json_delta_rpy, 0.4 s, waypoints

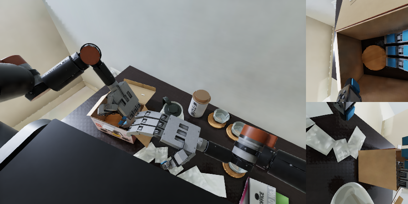R 310 96 119, -11 25 -96, -53 -83 -15, 141, tips -101 -34 149, -163 -199 128, -132 -216 127, -108 -241 120. L 387 373 98, -3 79 -61, 47 -53 -71, 92, tips -102 50 143, -128 160 144, -99 176 142, -67 186 140. Base. Head 24 52. Camera 124 25 682, 56 25 -79, 41 -91 0

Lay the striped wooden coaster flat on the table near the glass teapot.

{"right": {"position": {"x": 33.2, "y": 4.3, "z": -10.2}, "rotation": {"roll": -1.0, "pitch": -1.5, "yaw": 1.0}, "thumb": {"thumb_x": -0.1, "thumb_y": -1.4, "thumb_z": -0.3}, "index": {"index_x": 0.6, "index_y": 0.7, "index_z": 0.5}, "ring": {"ring_x": -0.4, "ring_y": -0.7, "ring_z": -0.5}}, "left": {"position": {"x": -0.4, "y": -0.1, "z": -0.5}, "rotation": {"roll": -0.1, "pitch": 0.1, "yaw": 0.1}, "grip": 0.65, "thumb": {"thumb_x": 0.0, "thumb_y": -0.1, "thumb_z": 0.0}, "index": {"index_x": -0.4, "index_y": 0.5, "index_z": 0.0}, "middle": {"middle_x": 0.1, "middle_y": -0.2, "middle_z": 0.0}, "ring": {"ring_x": 0.2, "ring_y": -0.3, "ring_z": 0.0}}, "base": {"forward": 0.0, "left": 0.0, "turn_left": 0.1}, "head": {"pan": -0.1, "tilt": 0.1}}
